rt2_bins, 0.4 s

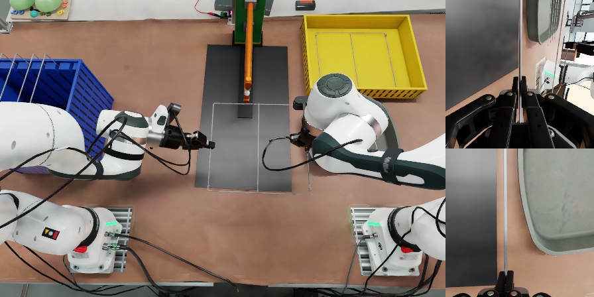R 250 -223 196, -4 -10 -99, -5 -99 10, 5. L 263 100 188, -3 -86 -50, -2 -50 87, 6. Camera -48 32 1041, 33 3 -94, 0 -100 -3

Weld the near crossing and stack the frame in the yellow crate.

0 128 128 128 128 128 128 255 128 128 128 128 128 128 255
